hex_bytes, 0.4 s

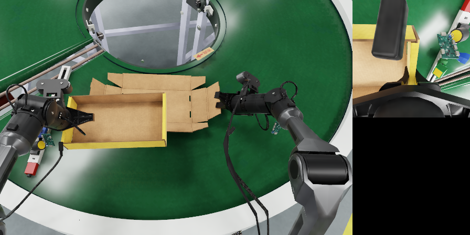R 184 782 479, -56 73 39, -79 -61 1, 2. L -262 713 369, -2 93 37, -100 1 -7, 8. Camera 850, 5 88 48, 100 -5 0

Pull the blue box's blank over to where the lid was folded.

A557FD72F7ED83B7E7FFF8008008007FA8007F1FFF
